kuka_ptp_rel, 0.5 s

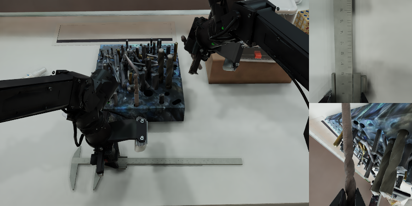R joints 19 118 111 -39 -10 129, 526 -101 184, 58 37 -73, -81 40 -44, 11. L joints -28 115 80 -46 15 64, 325 78 14, -3 -29 -96, -100 5 2, 29. Camera -124 13 718, 66 -4 -75, -5 -100 1

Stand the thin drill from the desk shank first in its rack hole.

R: PTP_REL {A1 -0.40, A2 5.51, A3 7.32, A4 3.72, A5 1.03, A6 21.15}
R: GRIP(0.0)
L: GRIP(18.4)
